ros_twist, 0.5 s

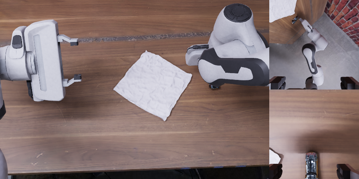R 607 -243 64, 2 -1 -100, 1 -100 1, 77. L 508 169 303, 0 -100 0, 71 1 70, 77. Camera 81 42 1048, 42 -2 -91, -5 -100 0

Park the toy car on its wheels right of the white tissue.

right_twist: {linear: {x: 0.000, y: 0.000, z: 0.030}, angular: {x: 0.00, y: 0.00, z: 0.00}}
right_gripper: {position: 0.078}
left_twist: {linear: {x: 0.000, y: 0.000, z: 0.000}, angular: {x: 0.00, y: 0.00, z: 0.00}}
left_gripper: {position: 0.078}
